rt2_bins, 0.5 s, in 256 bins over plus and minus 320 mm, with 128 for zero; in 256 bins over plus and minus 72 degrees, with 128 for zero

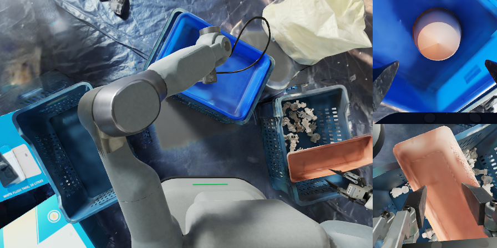R 103 -450 378, 31 36 -88, 94 -23 24, 45. L 552 87 324, 15 2 -99, -17 99 0, 101. Camera 297 218 1253, 1 -11 -99, 0 -99 11

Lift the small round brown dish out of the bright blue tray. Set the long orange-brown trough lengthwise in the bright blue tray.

0 126 109 118 124 126 144 141 130 128 117 128 128 128 0
